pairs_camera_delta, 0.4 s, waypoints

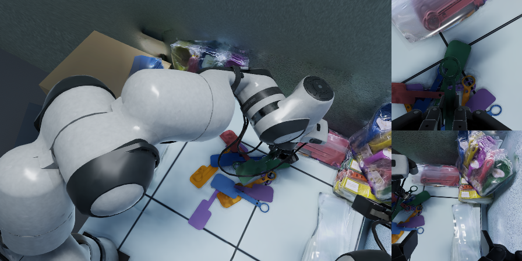R 369 158 549, 23 1 97, 90 38 -22, 90. L 247 76 896, -2 47 88, 51 76 -39, 15. Camera 954, 0 -47 -88

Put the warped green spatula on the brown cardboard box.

R: position x=-1 y=-1 z=+2 rotation rx=-0.1 ry=-0.1 rz=-0.2 | L: position x=+1 y=-2 z=+0 rotation rx=+0.0 ry=-0.1 rz=-0.2 grip=-15
